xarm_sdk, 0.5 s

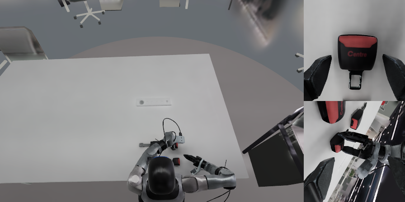R 193 -177 97, 54 79 -30, -14 44 89, 75. L 296 -102 23, -1 -24 -97, -100 0 1, 70. Camera -91 28 1240, 53 2 -85, -1 -100 -3
right.set_servo_cartesian([192.8, -177.0, 97.0, 108.9, 20.5, 152.3])
right.set_gripper_position(773)
left.set_servo_cartesian([295.9, -101.6, 22.8, 179.6, -13.9, -90.1])
left.set_gripper_position(726)

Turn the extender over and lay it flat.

right.set_servo_cartesian([193.0, -177.2, 96.8, 108.9, 20.6, 152.3])
right.set_gripper_position(785)
left.set_servo_cartesian([295.1, -95.1, 59.8, 179.7, -13.6, -89.7])
left.set_gripper_position(729)
